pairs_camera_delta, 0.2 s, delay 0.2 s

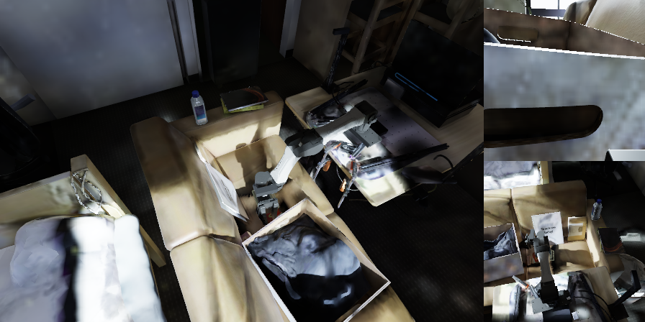R 127 280 1113, 26 78 -56, -97 21 -15, 29. Camera 877, 0 -59 -81

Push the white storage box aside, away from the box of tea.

position x=+0 y=+0 z=+5 rotation rx=+0.9 ry=+1.4 rz=-0.4 grip=+1
